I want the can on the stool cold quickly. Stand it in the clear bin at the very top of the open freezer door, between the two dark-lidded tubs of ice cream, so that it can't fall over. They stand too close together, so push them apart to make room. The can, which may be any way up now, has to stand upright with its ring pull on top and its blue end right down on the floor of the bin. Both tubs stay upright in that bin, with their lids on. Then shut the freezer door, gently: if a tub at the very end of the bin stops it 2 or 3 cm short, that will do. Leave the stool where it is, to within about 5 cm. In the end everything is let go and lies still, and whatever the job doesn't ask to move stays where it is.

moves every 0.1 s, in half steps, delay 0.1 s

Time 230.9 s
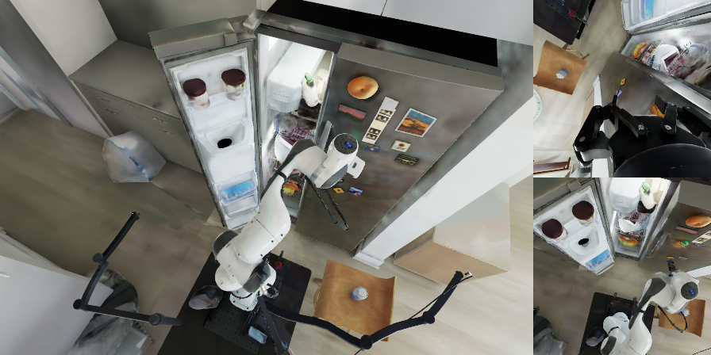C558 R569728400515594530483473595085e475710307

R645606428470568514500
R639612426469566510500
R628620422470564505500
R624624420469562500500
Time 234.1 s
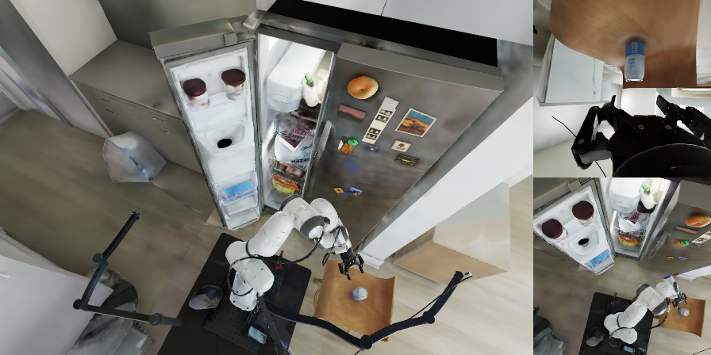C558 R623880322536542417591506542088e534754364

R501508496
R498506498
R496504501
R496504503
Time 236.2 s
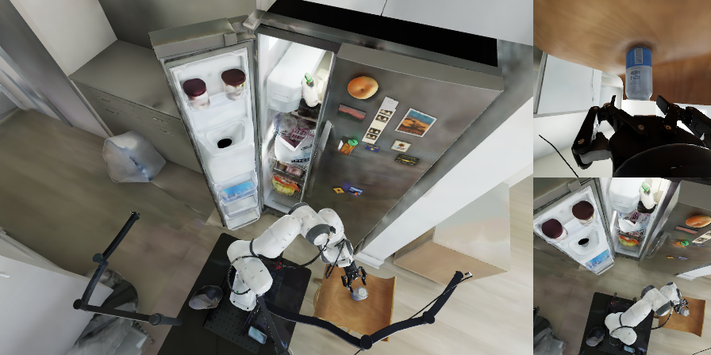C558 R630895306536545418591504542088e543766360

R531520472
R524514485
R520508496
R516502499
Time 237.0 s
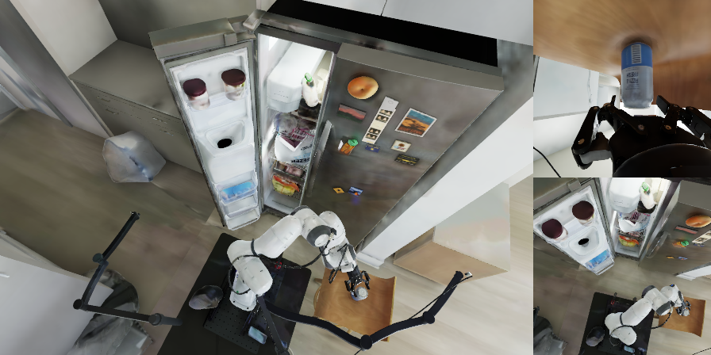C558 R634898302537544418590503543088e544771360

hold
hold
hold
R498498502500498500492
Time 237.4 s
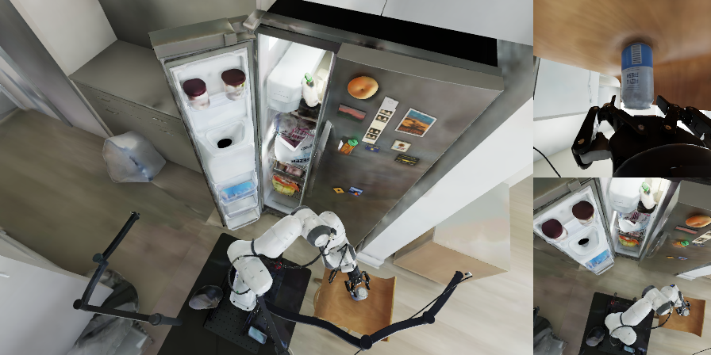C558 R634898302537544418591503542088e544771360

R498498502500498502492
R498498500500500502495
R496498499
R496498499
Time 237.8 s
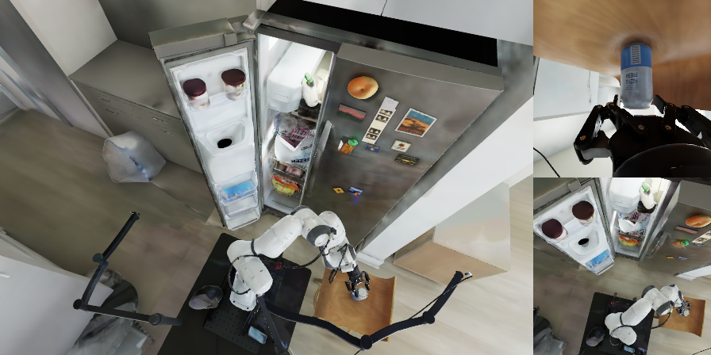C558 R634898302537545419590503543079e544771360

R496498499
R496498499
R496498499
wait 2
R498498498500500500460
R498498500500500500460
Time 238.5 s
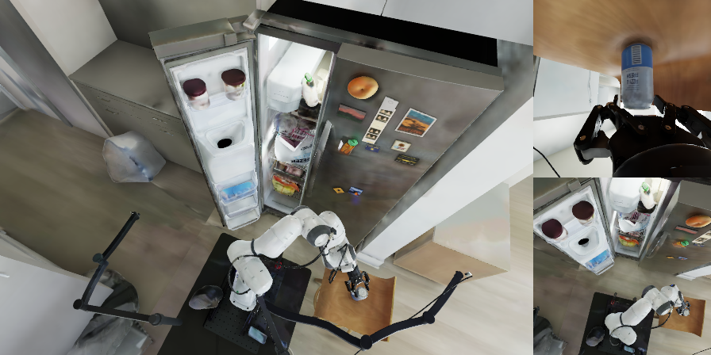C558 R634898302537545418590504543078e544771360

R500498500500500500460
R500498500500500500460
R500498500500500500460
R500498500500500500460
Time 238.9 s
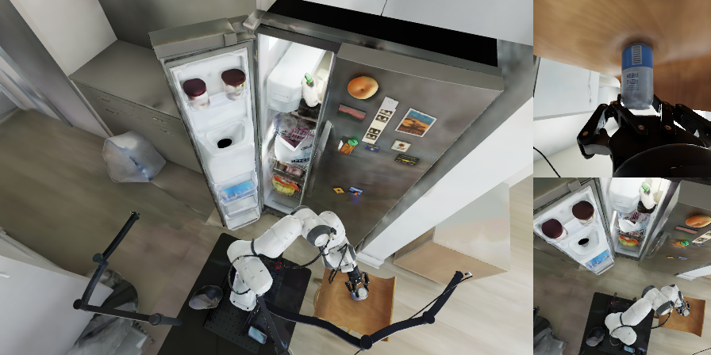C558 R634898302537545418590504543067e544771360

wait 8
R496470511502498502490
R492444522503494504490
R483392542506490509490
R478348559508486513490
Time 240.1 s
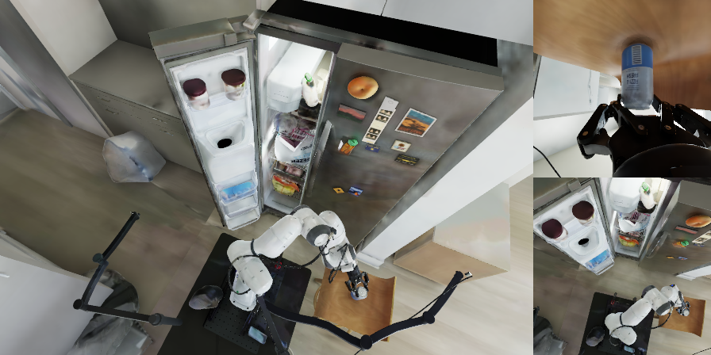C558 R633896303537546419590505543067e543767359

R469318575513480516490
R458306583516476519490
R446310593519472525490
R437320599522470529490
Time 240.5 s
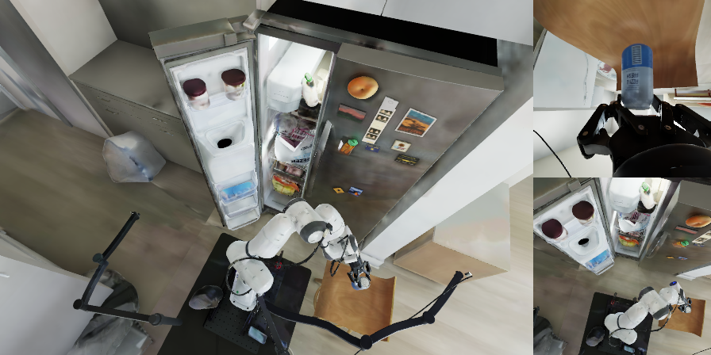C558 R631874314539553425585509551067e533747356

R434330606524466530490
R429340613525466534490
R430344617527466534490
R432344618525466534490
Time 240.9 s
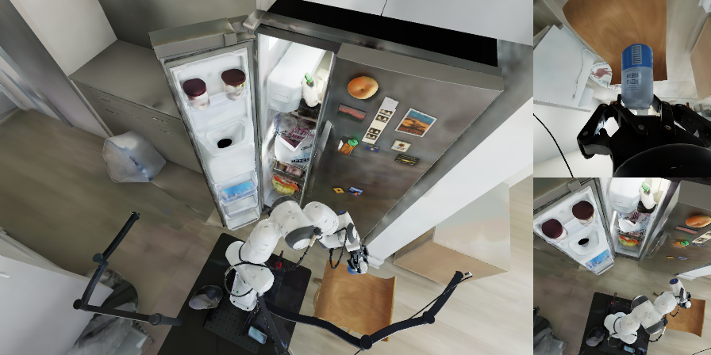C558 R623848333541569441572515568067e515723343

R434342616525466534490
R435340612523466534490
R437340611521466535490
R437342611520466533490
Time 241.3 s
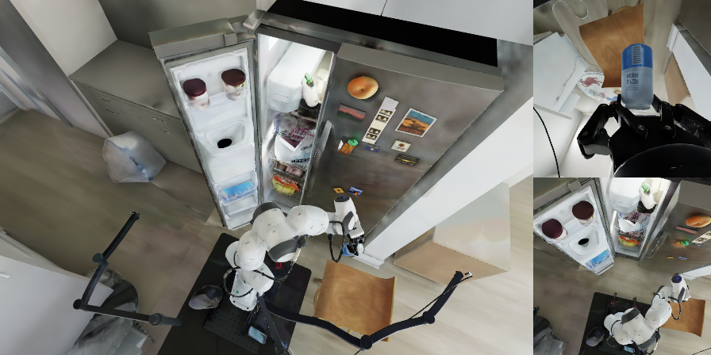C558 R616828349538582456557516580067e501714331

R439344611520466531490
R441344612522464531490
R441342611521462527490
R441340609521462525490
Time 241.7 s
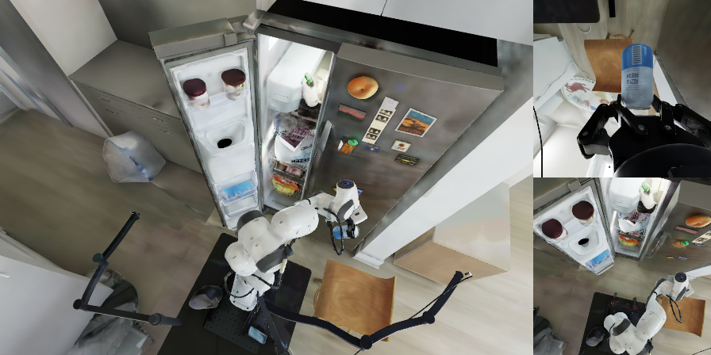C558 R605807365530592474538513591067e489710322

R436340605522462520490
R431338602522460520490
R427338599523458516490
R422338596525458512490
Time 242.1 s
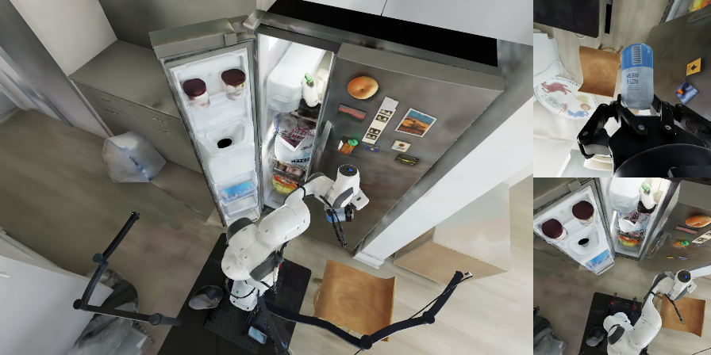C558 R595785380524597491517505598067e482709315

R415338591526458507490
R410338586527456505490
R403338581527456503490
R400338575529454501490
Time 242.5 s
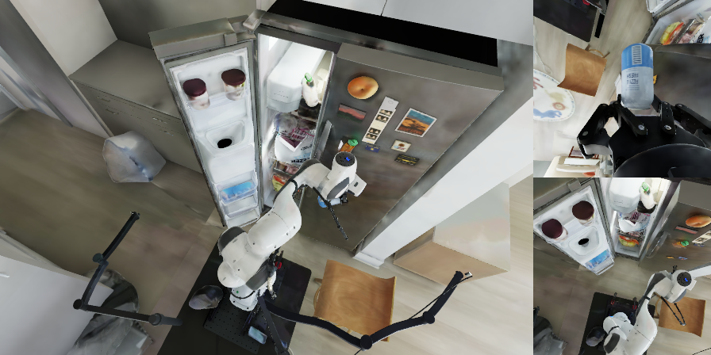C558 R582762393521597510493491599067e477710307

R395340570530454497490
R390342567531454492490
R385344560532454488490
R380344557534454486490
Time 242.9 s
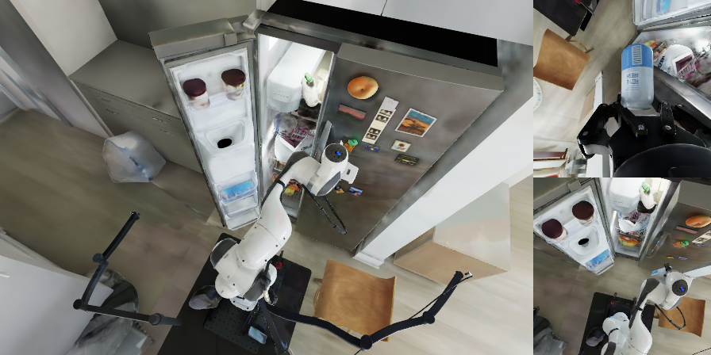C558 R566740403520593530468477592067e473712298

R375346549536454483490
R374346546537452481490
R374346546541452478490
R377344547543454478490e498522454
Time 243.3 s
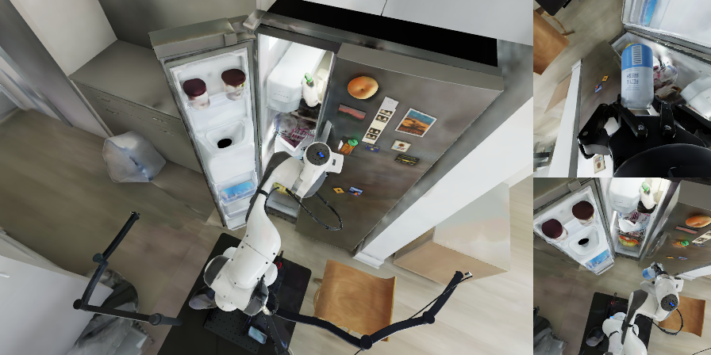C558 R544716408518583553441466573067e470716286

R377344547542454476490e503518463
R377346549542454476490
R375346549542454476490
R375344551543452478490
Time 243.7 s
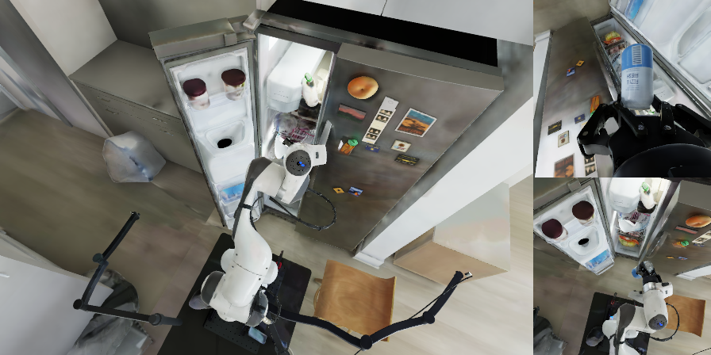C558 R524696412513568572420464548067e470721278

R375340551543452478490
R375338551543452478490
R374336554543452478490
R372334554543452478490
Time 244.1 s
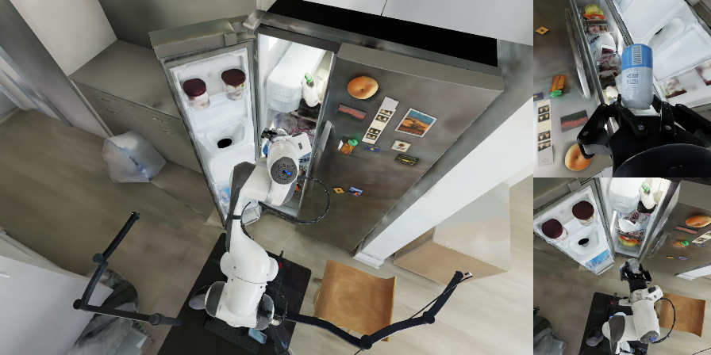C558 R506678416502553585408468522067e474723275

R372334556541452478490
R372332558541452478490
R372332564541454478490
R371332571541454478490
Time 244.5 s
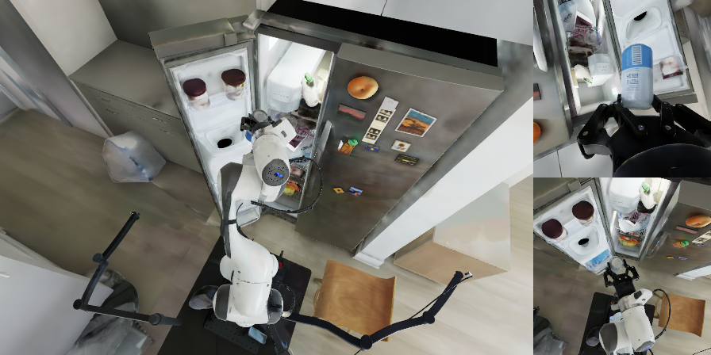C558 R484655418483533593402481489067e481721277

R376350588535458481490
R379366604532462484490
R393396625524470489490
R402418642521478492490
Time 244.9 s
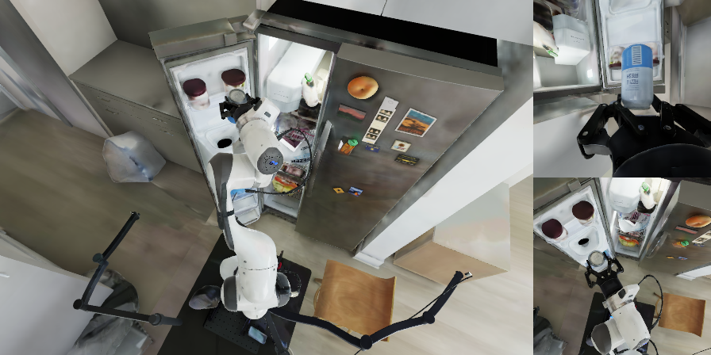C558 R468641424469522592405494469067e486717286

R418444653515486495490
R430462659510490500490
R438478660507494503490
R444484659505498503490
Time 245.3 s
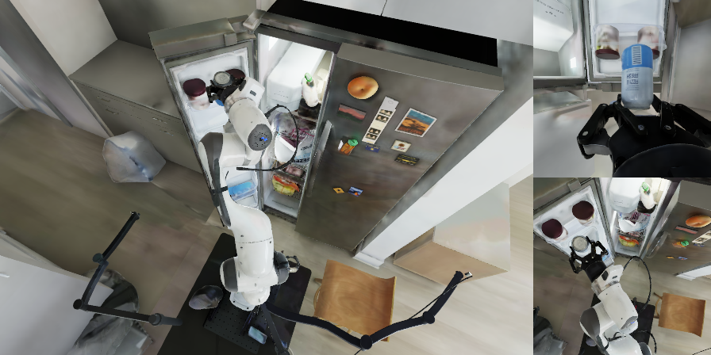C558 R456638444462519591408501461067e485712301

R445488656505500505490
R445490655505500505490
R448488638505498505490
R455484620505498505490
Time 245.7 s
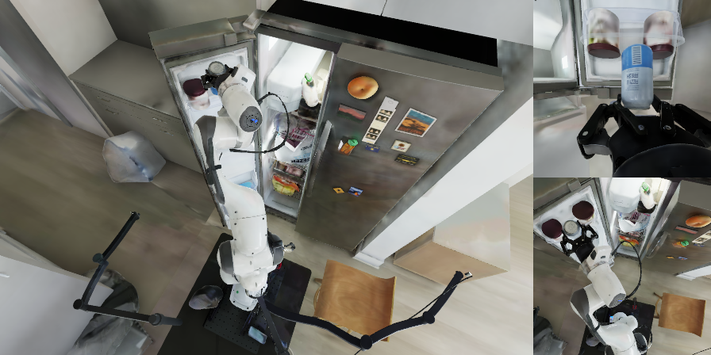C558 R450641459462519591408501461067e482709313

R467476587507498505490
R478472559507500505490
R485470537507500505490
R487470529505500505490
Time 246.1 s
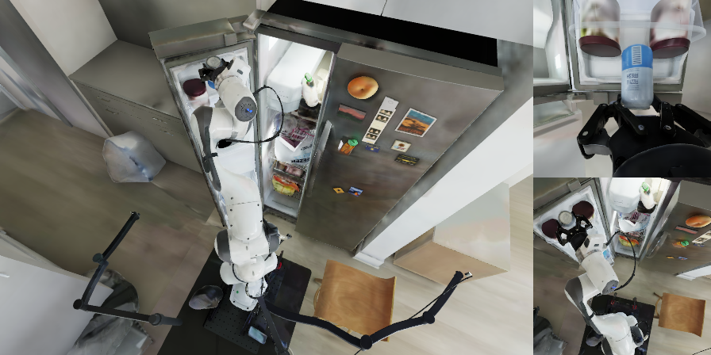C558 R447642469462519591408501461067e479709322

R487472527505500505490
R487478527503500506490
R487482529503500506490
R490484522503500506490
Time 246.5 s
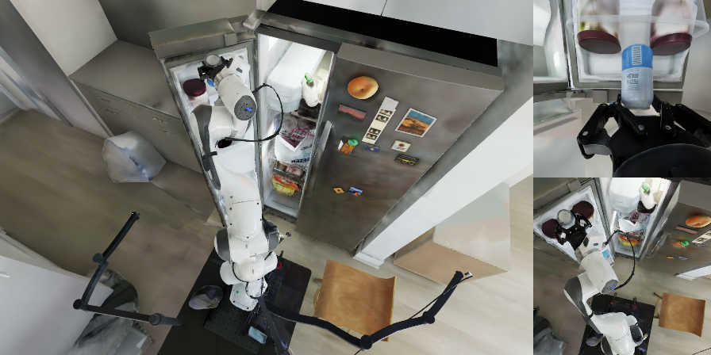C558 R446641471461518591408501461067e478709324

R496482513
R500484502
R503488495
R504492491
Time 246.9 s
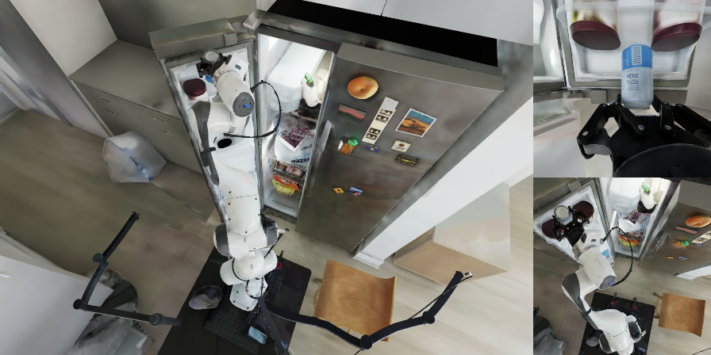C558 R445639473461516591408500461067e477709327

R503500493
R501506496
R499508496
R499508496
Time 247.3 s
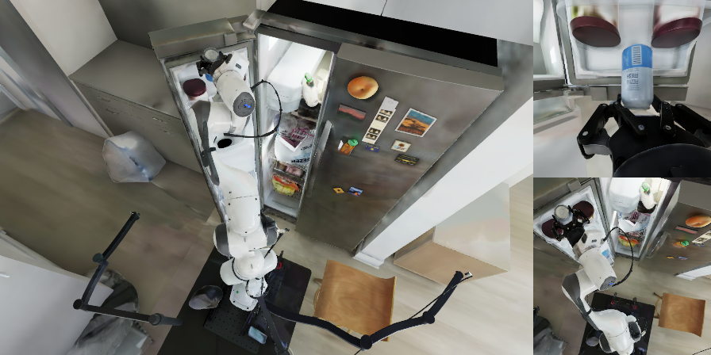C558 R445637473461515591408500461067e477709327

R499508496
R499508496
R499508496
R499508496
R501506496
R501504494
R501500494
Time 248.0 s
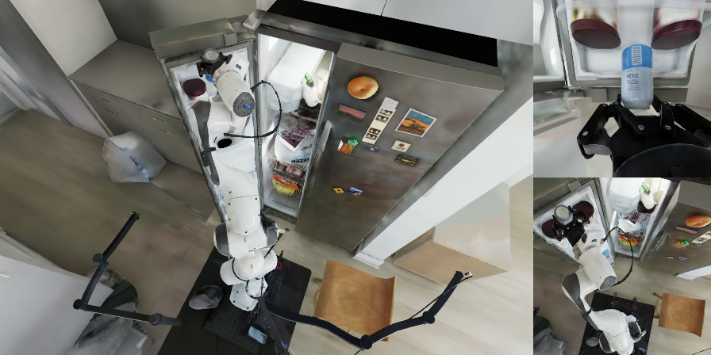C558 R445638473461516591408500461067e477709327

R499500496
hold
hold
hold
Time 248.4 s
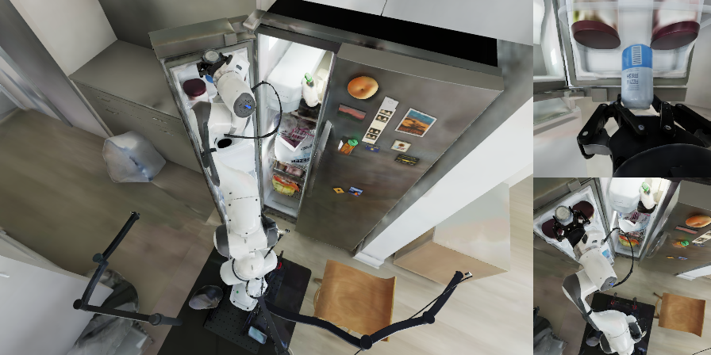C558 R445638472461516591408500461067e478709326

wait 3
R498514502498500498490
R499528504
R499542504495500497490
R501548504495500497490
R499556506491500494490
R498562509488500492490
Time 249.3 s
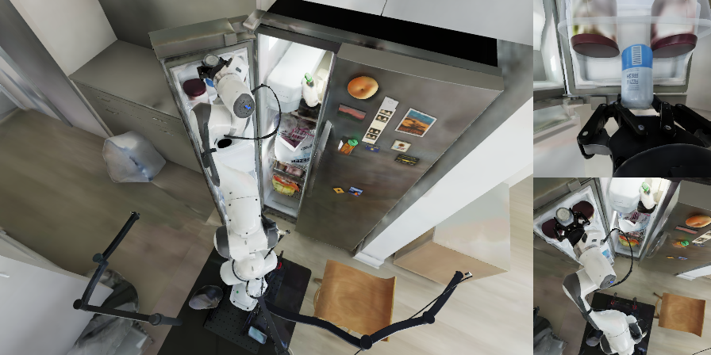C558 R444644474461519590408499460067e478709325

R495574515482500489490
R493586520477500486490
R494586521475502484490
R498580523475504486490
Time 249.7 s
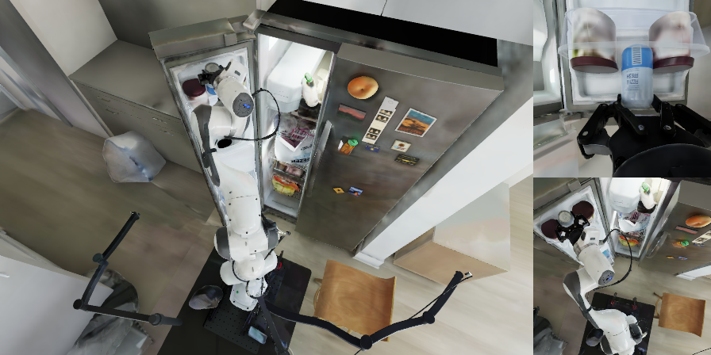C558 R442657475460531586409499459067e478709325

R504562522482506491490
R506548519489506494490
R509538515495506497490
R510532508497506496490
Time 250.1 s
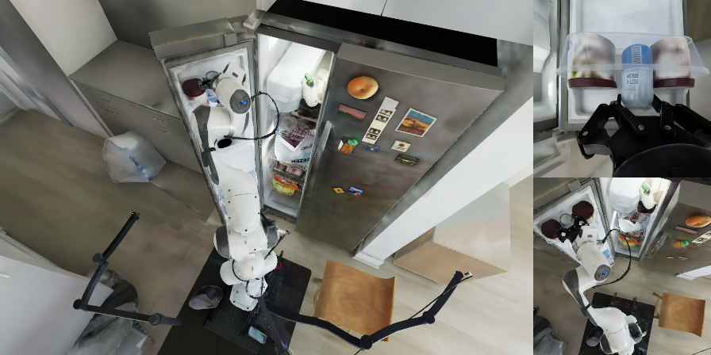C558 R441665477461538584409499459067e478709326

R511520506
R513508502
R513508502
R513508502
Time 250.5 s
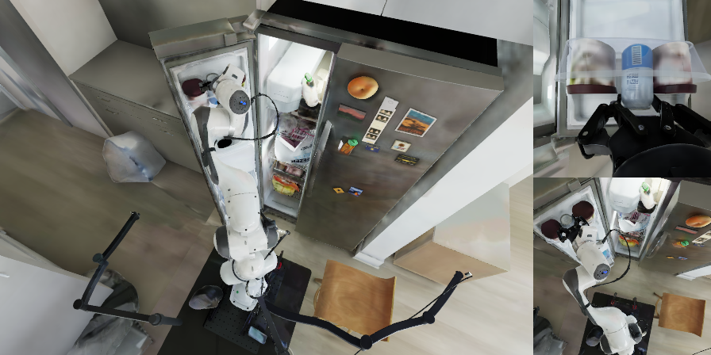C558 R441667478462539584409499459067e478709325

R513508504
R513508504
R511508504
R509508504
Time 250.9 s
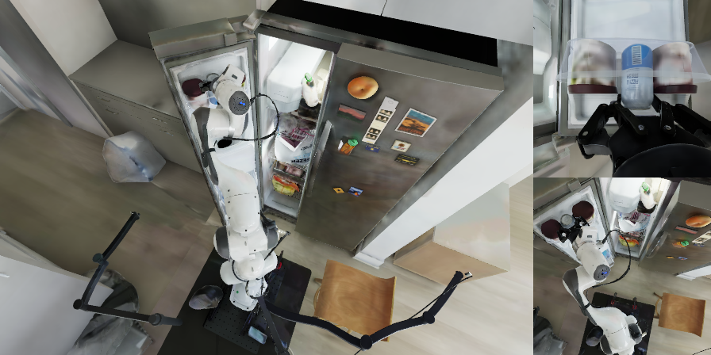C558 R442667478463539584408500460067e478709325

R507508503
R505508503
R505508503
R503508504
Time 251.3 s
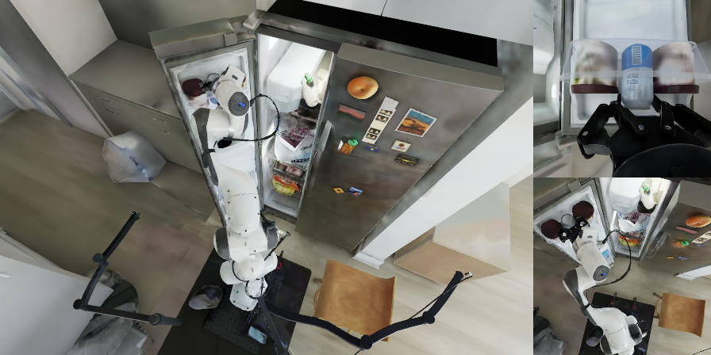C558 R442667478464539585408500461067e478709324

R502508502
R500508502
R500508502
R500508502
R500508502
R500508502
R500508502
R500504502498498500514
R500500502498498500514
R504488491498498500514
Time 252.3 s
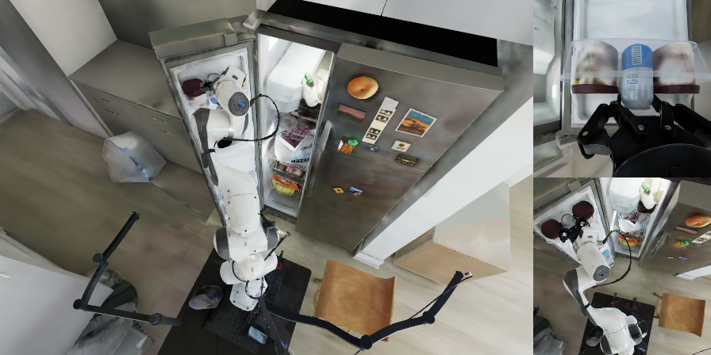C558 R442667478464539585408500461070e478709324

R509472480498498500507
R519462450
R528454422
R536446398
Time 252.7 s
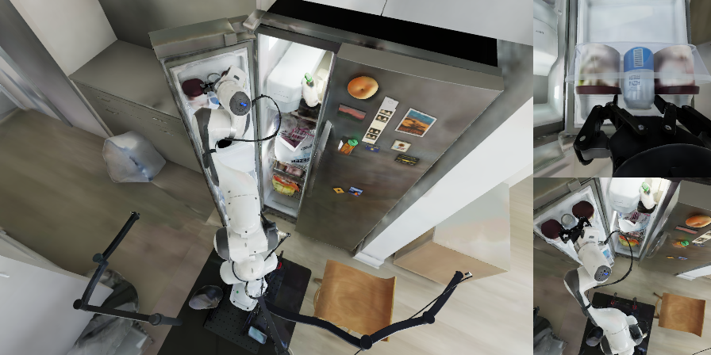C558 R445667476465540585408500462080e478709323

R539444381
R531448372504498499500
R525452369506500497500
R467460378514506479491
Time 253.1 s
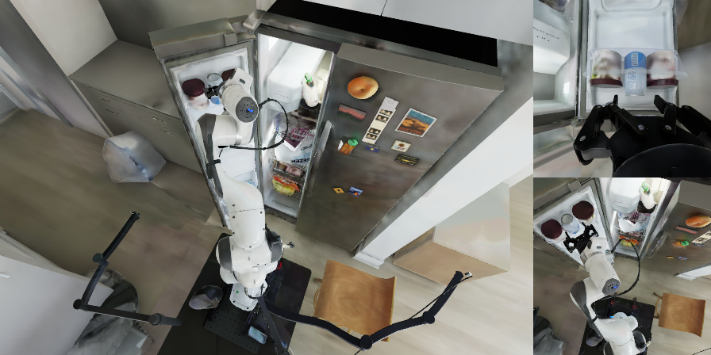C558 R452660460466540585408502462080e481710311

R412464388522512463491
R358468400527518450486
R331466411533520445492
R329466422537522444486
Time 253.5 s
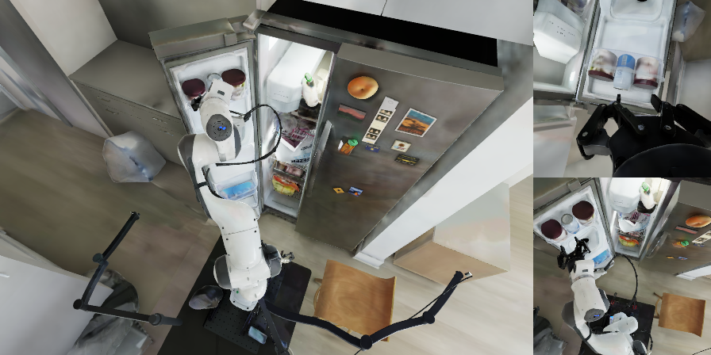C558 R439658446480539590408523469066e478711301

R336462428539522444492
R343456429540522444487
R345450429540522442492
R349456442538522442485
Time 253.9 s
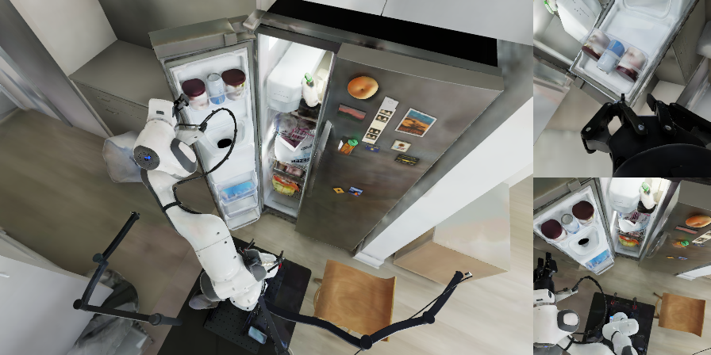C558 R413657436502526597419557486049e467713295

R352460456536524441491
R374474499531522446486
R390488534525520451493
R424500573517516462490
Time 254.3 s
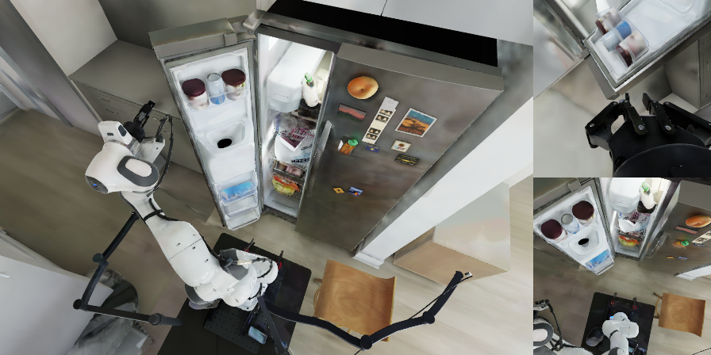C558 R388660432521503598447584509029e452716298

R444506596511510470500
R464506604506506479492
R469504605505504483500
R466502602505502485491
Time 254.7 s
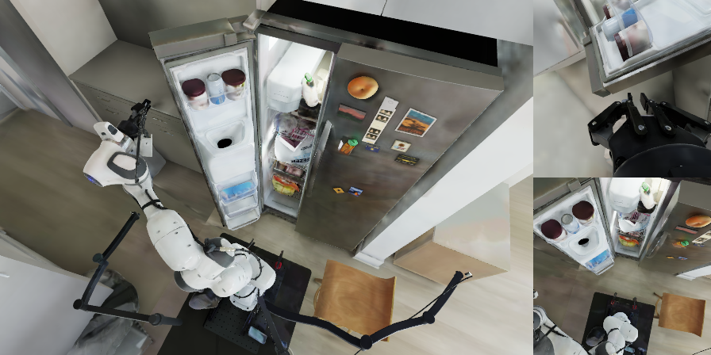C558 R383669447529496595464592515022e442717306

R462502601505500485500
R457504599507500482492
R457502595509500480500
R452502594510502478493
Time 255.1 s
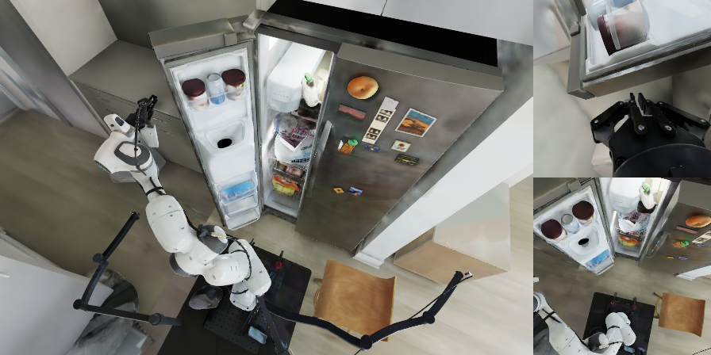C558 R382679466533495594474596514013e435720319

R446504593510502478500
R440506594510504478492
R436508595510504476500
R442502584510504478495
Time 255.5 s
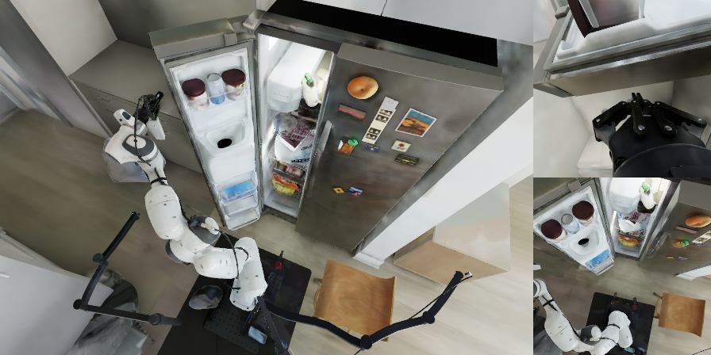C558 R381688483537491593487598515005e426727331

R446498573509504480500
R457490553509504484500
R464484537508504486500
R473478521508506488500
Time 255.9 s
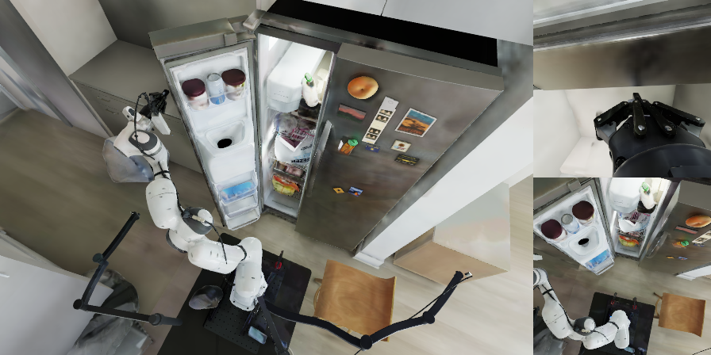C558 R382697498542486590500599516001e420736344

R482478511507508493500
R487478506505510495499
R491480504505510495499
R490480502505510495499
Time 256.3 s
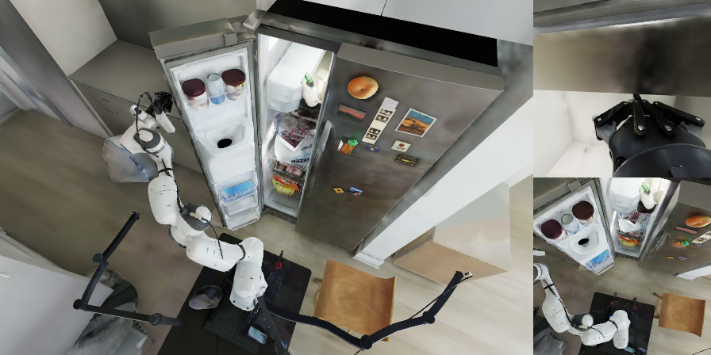C558 R388701505549482585508598515001e418741350

R488480502505508495499
R475472495506504499499
R461464487506498501499
R451458478507494503499
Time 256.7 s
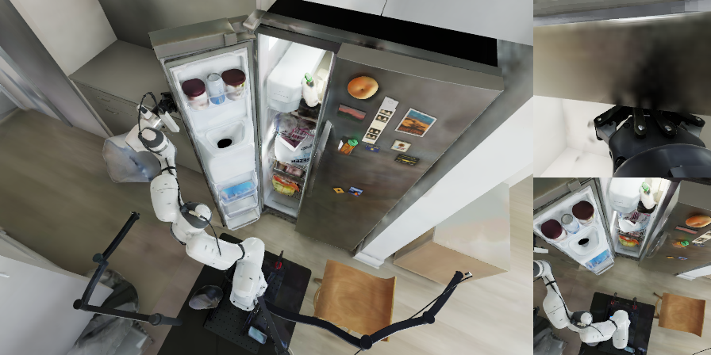C558 R393704508553481582513598515001e417744353

R449454475505494503499
R448454473505494505499
R449454475505492505499
R451456477507492503499
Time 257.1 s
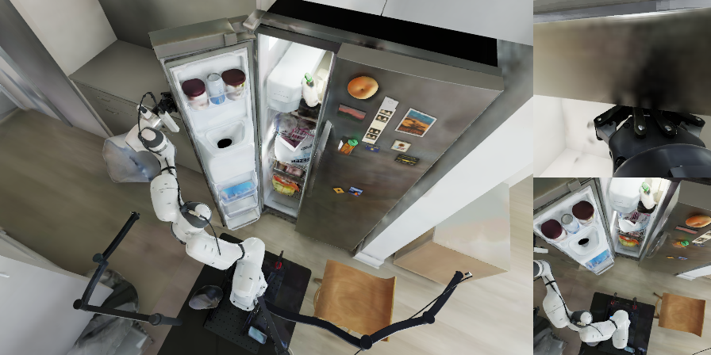C558 R393704507554481582513598514001e417745354

R460464481506494501499
R473472487506496501499
R484482493
R494490499
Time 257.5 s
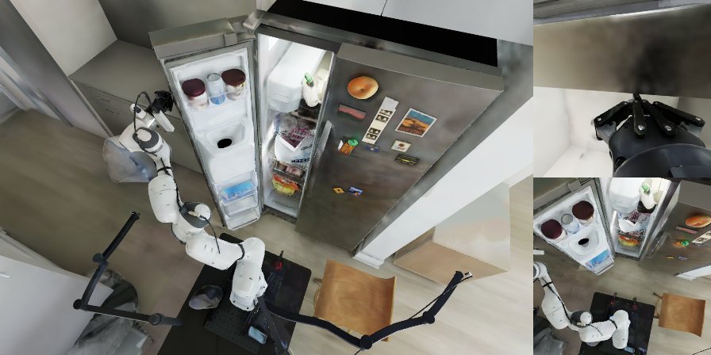C558 R387700505552480583511598517001e417745354

R500496502
R505498503
hold
hold
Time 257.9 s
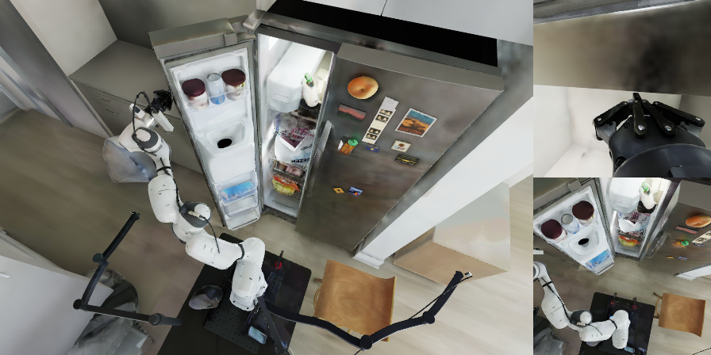C558 R387699505552479583512598518001e417746355

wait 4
R507502495
R515502491
R522502486
R525506481498500500499
